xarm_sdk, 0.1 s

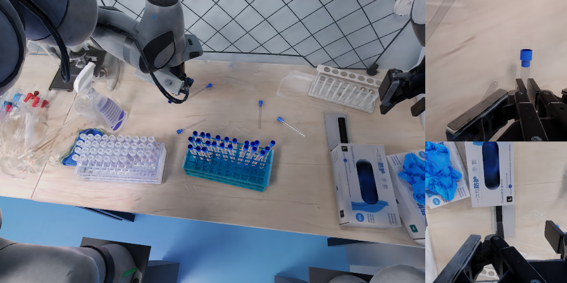R 373 -309 298, 0 0 -100, -1 100 0, 54. L 565 225 49, 2 12 -99, 29 95 12, 10. Camera 73 -2 718, 42 10 -90, 12 -99 -6
right.set_servo_cartesian([372.9, -309.3, 298.0, 179.8, -0.1, -179.6])
right.set_gripper_position(524)
left.set_servo_cartesian([564.9, 224.5, 48.8, 173.1, -0.6, 163.2])
left.set_gripper_position(100)

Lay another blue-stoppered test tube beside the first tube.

right.set_servo_cartesian([372.9, -309.2, 298.0, 179.9, -0.1, -179.6])
left.set_servo_cartesian([550.2, 172.6, 58.0, 174.8, -0.1, 131.7])
left.set_gripper_position(0)
